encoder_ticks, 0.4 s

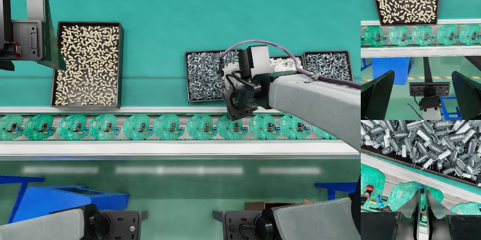R joints 9 95 50 -23 -5 -12, 315 -155 17, 36 15 -92, 37 -93 0, 8. L joints 11 85 109 -88 6 10, 271 250 308, 46 -2 -89, -1 -100 1, 87. Camera 55 6 558, 41 0 -91, 0 -100 0
2146,3128,2620,1785,1991,1907,8,2174,3016,3291,1052,2117,2164,87

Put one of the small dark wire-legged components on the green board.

2147,3097,2646,1742,1994,1906,19,2174,3016,3291,1052,2117,2164,87
